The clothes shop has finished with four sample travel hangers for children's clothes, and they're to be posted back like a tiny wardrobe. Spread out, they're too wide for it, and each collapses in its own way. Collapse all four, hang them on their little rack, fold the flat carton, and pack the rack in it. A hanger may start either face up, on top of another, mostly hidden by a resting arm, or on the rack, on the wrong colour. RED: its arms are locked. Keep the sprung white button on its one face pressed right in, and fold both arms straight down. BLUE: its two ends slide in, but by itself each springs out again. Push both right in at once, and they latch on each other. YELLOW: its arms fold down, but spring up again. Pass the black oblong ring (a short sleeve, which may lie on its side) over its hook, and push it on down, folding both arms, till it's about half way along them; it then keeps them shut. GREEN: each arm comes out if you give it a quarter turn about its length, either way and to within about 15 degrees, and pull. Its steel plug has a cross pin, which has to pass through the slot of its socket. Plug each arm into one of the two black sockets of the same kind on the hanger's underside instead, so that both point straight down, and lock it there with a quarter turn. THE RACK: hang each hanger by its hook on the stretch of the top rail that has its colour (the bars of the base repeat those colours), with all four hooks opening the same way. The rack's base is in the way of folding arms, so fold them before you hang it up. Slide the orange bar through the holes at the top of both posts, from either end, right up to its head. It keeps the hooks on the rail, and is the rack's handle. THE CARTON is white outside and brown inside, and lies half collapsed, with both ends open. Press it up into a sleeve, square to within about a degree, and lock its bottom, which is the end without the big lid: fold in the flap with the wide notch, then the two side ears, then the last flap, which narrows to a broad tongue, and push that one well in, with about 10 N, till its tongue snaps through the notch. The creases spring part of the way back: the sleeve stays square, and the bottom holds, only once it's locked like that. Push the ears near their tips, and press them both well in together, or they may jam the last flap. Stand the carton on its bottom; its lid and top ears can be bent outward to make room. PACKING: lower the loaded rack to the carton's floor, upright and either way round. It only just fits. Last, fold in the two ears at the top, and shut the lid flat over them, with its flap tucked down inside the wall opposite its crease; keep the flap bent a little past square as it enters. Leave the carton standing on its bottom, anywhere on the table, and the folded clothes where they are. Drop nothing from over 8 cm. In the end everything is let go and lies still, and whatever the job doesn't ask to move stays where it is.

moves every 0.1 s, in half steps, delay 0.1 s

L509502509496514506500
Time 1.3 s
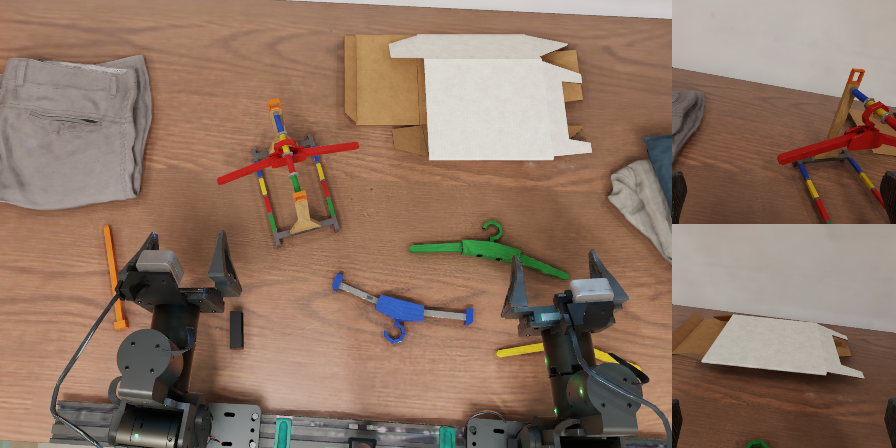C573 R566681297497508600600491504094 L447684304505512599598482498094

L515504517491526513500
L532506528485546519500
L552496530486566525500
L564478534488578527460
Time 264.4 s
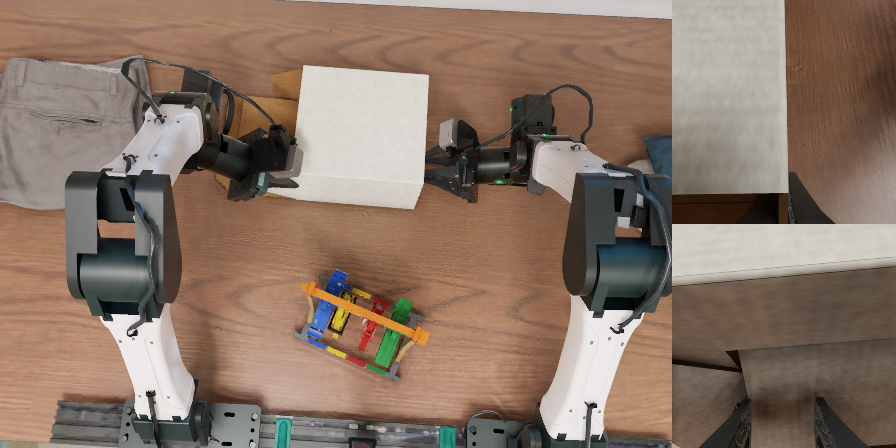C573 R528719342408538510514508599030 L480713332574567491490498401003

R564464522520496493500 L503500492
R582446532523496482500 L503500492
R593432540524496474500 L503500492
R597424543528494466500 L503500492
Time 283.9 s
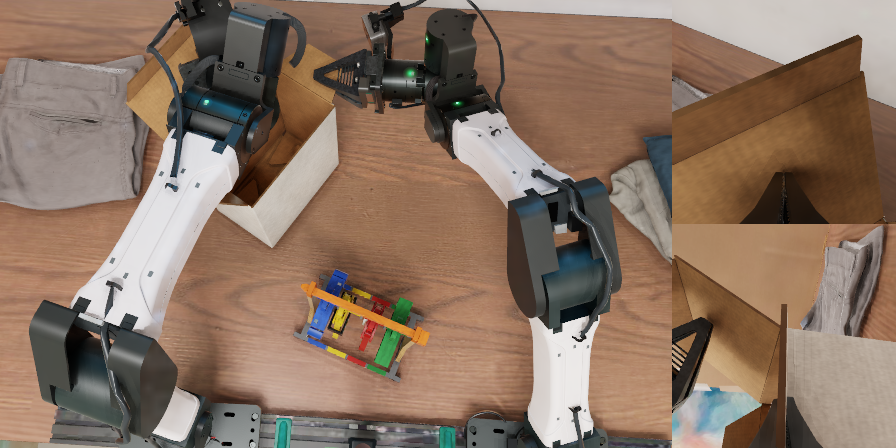C573 R488678360401511512513598516003 L455662359463556574590502544000

L504498500
hold
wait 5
L520486471
L538472441
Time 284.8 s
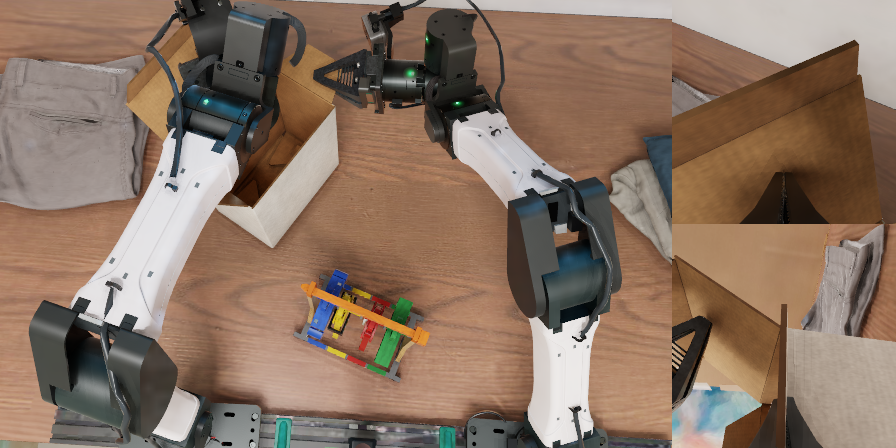C573 R488678360401511511513598516003 L455662359463556574590503544000

L552456418504504498500
L558434408512504495500
L551444402512522495540
L550470404506542498540
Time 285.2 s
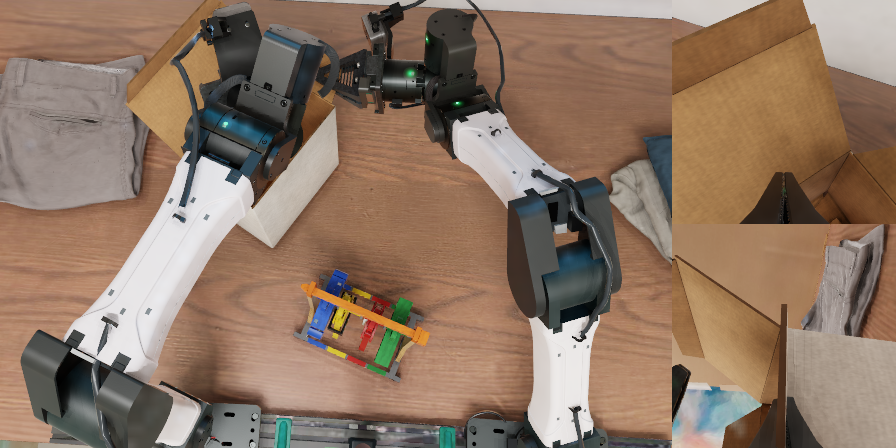C573 R488678360401511511513598516003 L465657348467558574593505538008

L548498408498560502528
L556516416492574507507
L561528422489582511500
L565532423489586511500
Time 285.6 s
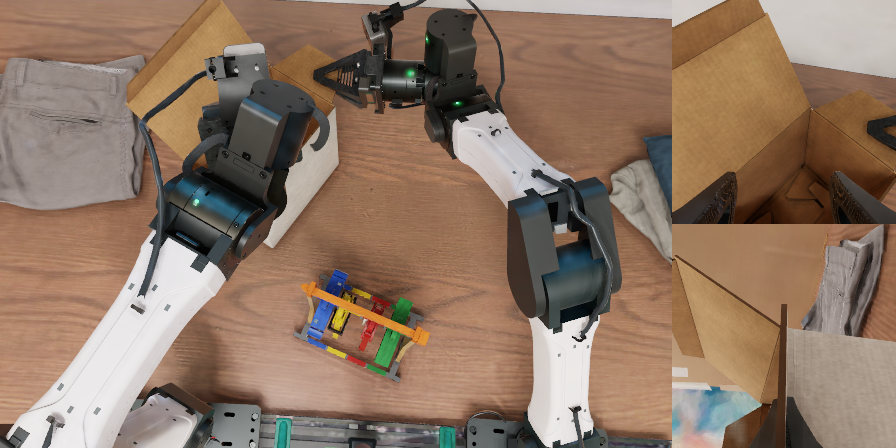C573 R488678360401511511513598516003 L470653335488556582599502513045

L569532425489590511500
L567530427491592509500
L565530427491594509500
L561532426490592507500
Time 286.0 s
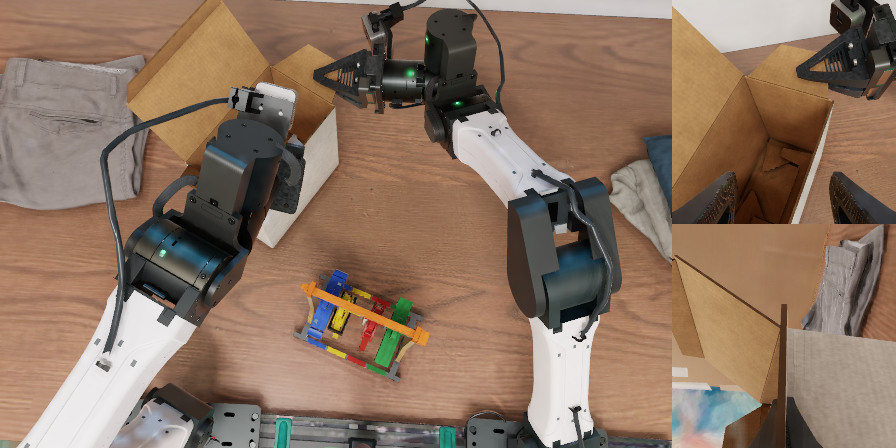C573 R488678360401511511513598516003 L478655325519559578596506472045

L563536421490594507500
L560538418490594507500
L560536416492596505500
L560532414494596502500
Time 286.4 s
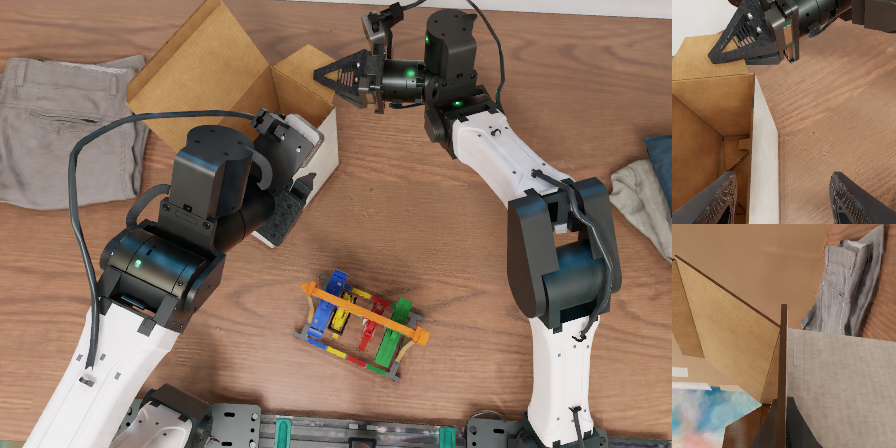C573 R488678360401511511513598516003 L485658316545565561576507436045

L560530412494596500500
L560530414494594500500
L560522414498594498500
L560510416502592494500
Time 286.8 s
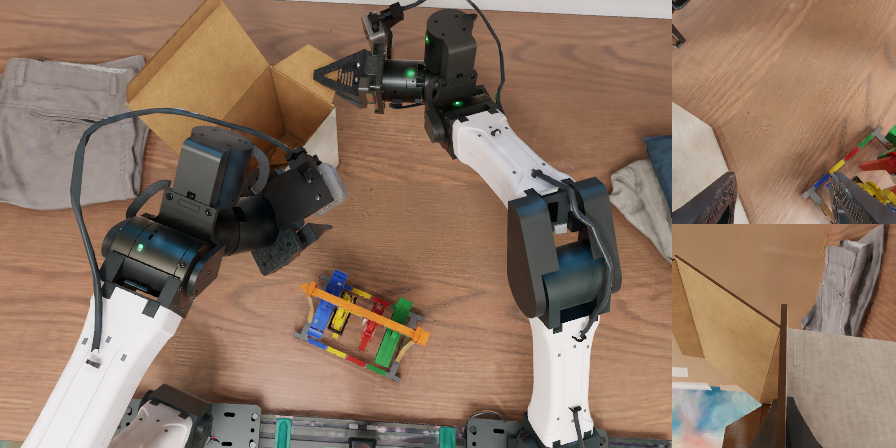C573 R488678360401511511513598516003 L491666303563572530542502409045

L562510410503592492500
L566512405503592490500
L558512410501584490500
L553510420501572488500
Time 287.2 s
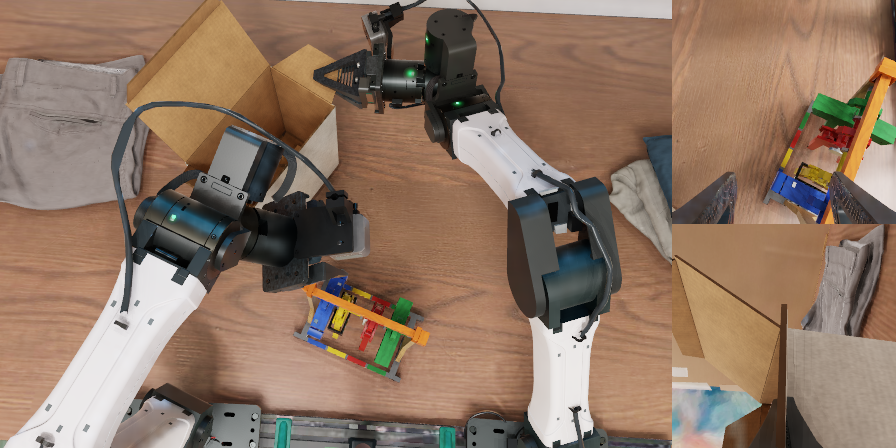C573 R488678360401511511513598516003 L499670291567574498500497400045

L547508427501564488500
L543508427499558490500
L530502448499542490500
L520496469501524490500
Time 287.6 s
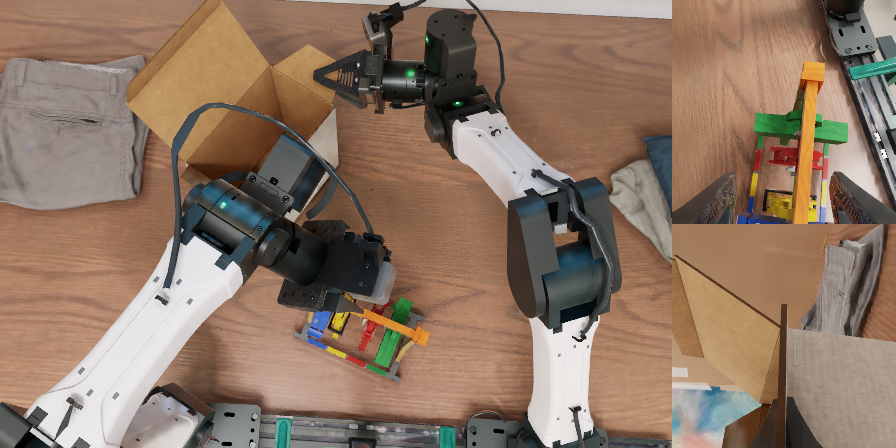C573 R488678360401511511513598516003 L505674281564574477469497405045

L513490481499512490500
L511490481497508490500
L509490481495508492500
L509490481495506492500
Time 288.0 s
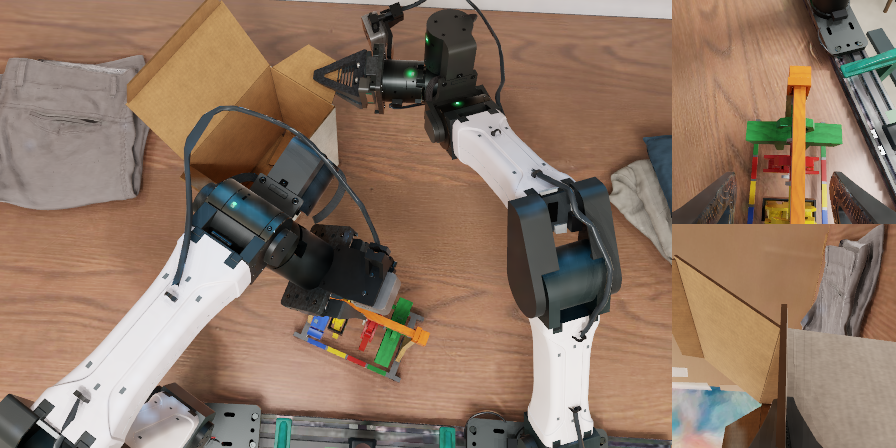C573 R488678360401511511513598516003 L506674280563573474464499407045

L507492487495504492500
L505494492496502494500
L501496492
L500500496
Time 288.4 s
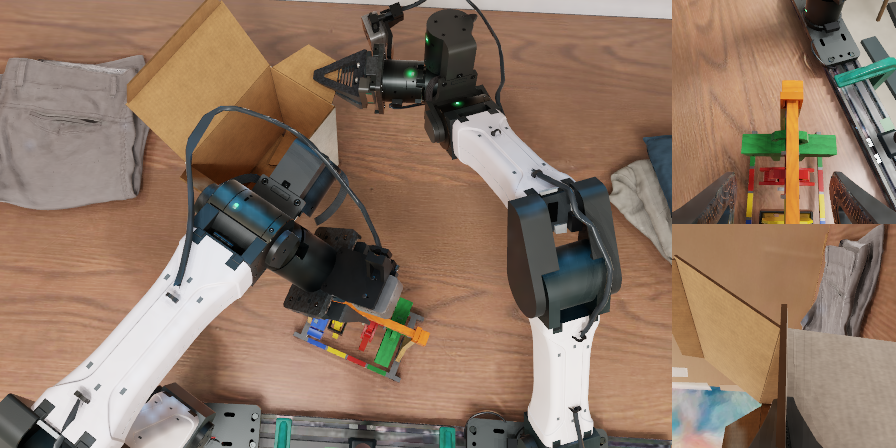C573 R488678360401511511513598516003 L507673278565571472462498408045

hold
hold
L498502498
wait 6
L498528496500500502486
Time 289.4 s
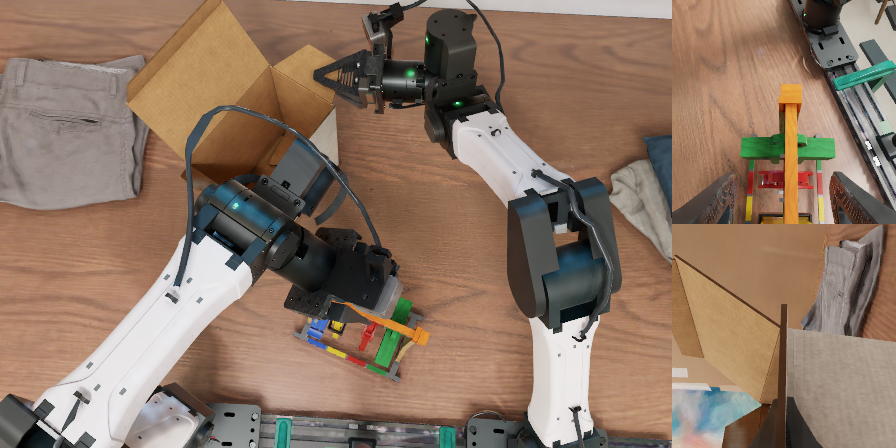C573 R488678360401511512513598516003 L507672278565570471461498408045

L498548494500500502486
L498552494500500502493
L506544494
L512534495
